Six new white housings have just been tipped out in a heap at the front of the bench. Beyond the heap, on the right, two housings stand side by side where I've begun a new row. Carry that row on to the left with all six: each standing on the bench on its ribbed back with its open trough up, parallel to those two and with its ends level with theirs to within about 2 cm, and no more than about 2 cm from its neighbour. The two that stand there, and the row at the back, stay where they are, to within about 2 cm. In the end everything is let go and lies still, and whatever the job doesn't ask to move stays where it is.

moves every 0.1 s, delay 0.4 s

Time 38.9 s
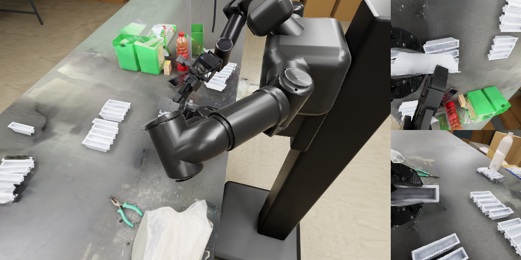C547 R469674443437559450522576561029e559602537 L479675437474564572531435569038e486591319

L500498500501500500523
L500499500500500500518
L498500498499500500507
L495490490
L491480483
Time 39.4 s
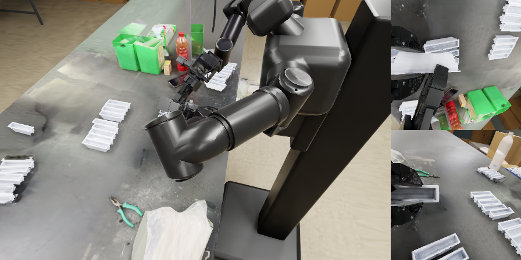C547 R469674442437559450522576561028e559602537 L480675437475564572531435569047e486591318

L488473479
L487471478
L487469478
L486468478
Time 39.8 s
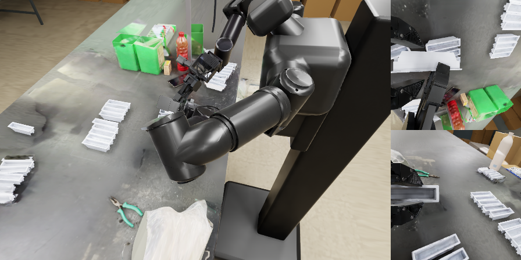C547 R469674442437559450522576561028e559602537 L480674437476565572532435569059e487590317

L489479487
L491490495502498502500
L498500498
hold
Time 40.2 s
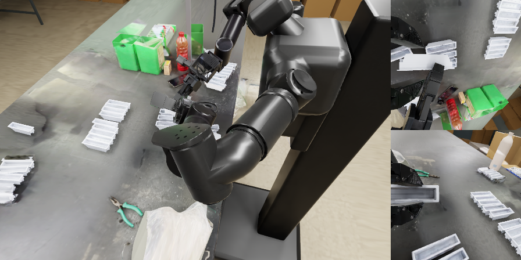C547 R469674442437559450522576561028e559602537 L478664428477565572532435569059e498585304

hold
hold
R499504500502498500490e497501499
R496516498507496498490e488504495
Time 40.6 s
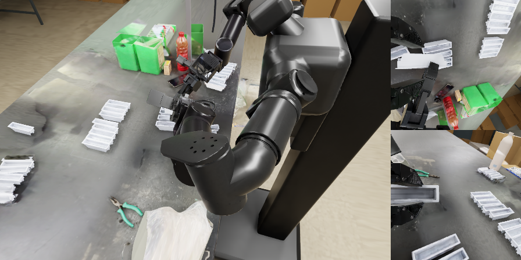C547 R469674442437559450522576561028e559602537 L475658425475564573532435568059e504586299

R492532497514493495504e476509488
R488542496520490493500e467514482
R482545499524490492490e461518475
R478543501527490493490e459521469
R476538503527491494504e460523464
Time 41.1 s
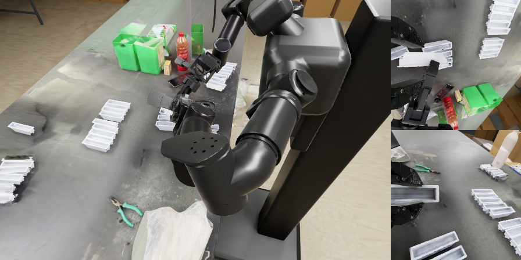C547 R468678442440564452521570568028e555603535 L475659425475564573532434568059e504586299

R476531504526493494500e465524461
R478523505524495495490e470523461
R482515502520497496490e476520464
R488510502515498497504e483515471
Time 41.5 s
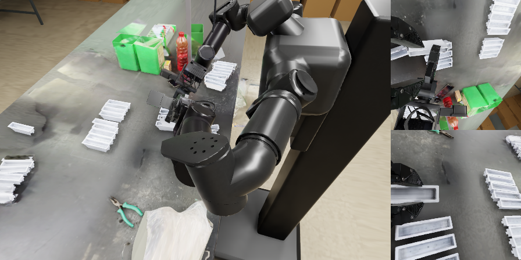C547 R463694443453583469517543589028e542609527 L475659425475564573532434569059e504586299

R494505500508499498500e491509482
R498503500503500499500e497504492
R500502499501500499490
hold
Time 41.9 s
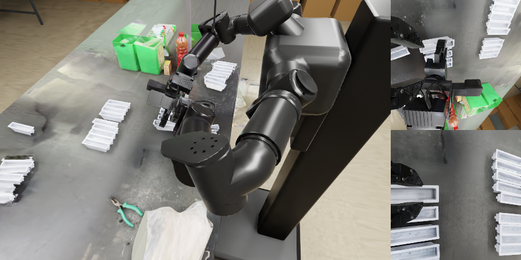C547 R454704447461592500511505599028e530617512 L475659425475564573532435569059e504586299

R501501499500500499504
hold
hold
R500501500500500500490
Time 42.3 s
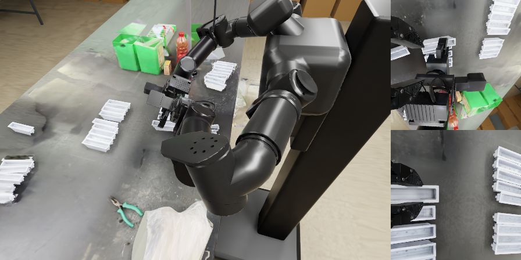C547 R453705447462592504511500599028e527619508 L475659425475564573532435569059e504586299

R500506501
R500512501500500500504
R502516500
R502517500500500500490
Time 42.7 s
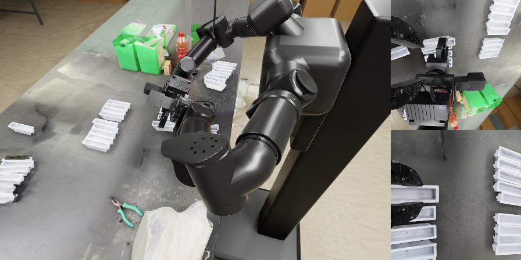C547 R453705447463593504511500599028e527620508 L475659425475564573532435569059e504586299

R501511500
R501511500500500500504
R500513499
R501517500500500500490
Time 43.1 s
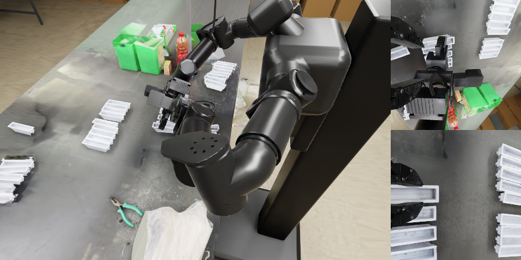C547 R453709447463593504511500599028e528621507 L475659425475564573532435569059e504586299

R501512500
R501508500500500499504
R500507499
R500506499499500500514
